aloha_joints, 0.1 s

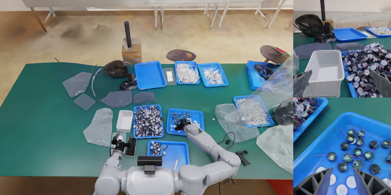R joints -46 -26 13 -92 74 17 -6, 503 -246 67, 65 28 -71, 40 -92 0, 28. L joints 139 -65 -91 -135 -20 9 8, 350 189 187, 95 -16 -26, -16 -99 2, 83. Camera -105 2 1368, 56 2 -83, 1 -100 -1
[2.422, -1.131, -1.587, -2.360, -0.351, 0.162, 0.134, 1.00, -0.803, -0.452, 0.234, -1.603, 1.284, 0.304, -0.109, 0.34]

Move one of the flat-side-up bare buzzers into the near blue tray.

[2.422, -1.131, -1.587, -2.360, -0.351, 0.162, 0.134, 1.00, -0.805, -0.471, 0.228, -1.576, 1.275, 0.297, -0.102, 0.32]
